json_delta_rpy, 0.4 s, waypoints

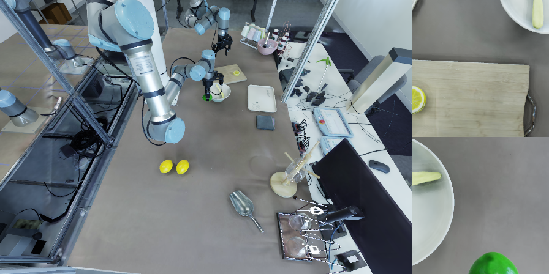R 374 -188 154, 0 -1 -100, 8 -100 1, 52. L 454 237 216, 0 1 -100, -91 -41 0, 88. Camera 423 -1134 997, -4 58 -81, 100 7 1

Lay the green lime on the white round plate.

{"right": {"position": {"x": 48.3, "y": 138.7, "z": -7.8}, "rotation": {"roll": 0.1, "pitch": 0.0, "yaw": 19.9}, "grip": 0.29}, "left": {"position": {"x": 0.0, "y": 0.0, "z": 0.1}}}
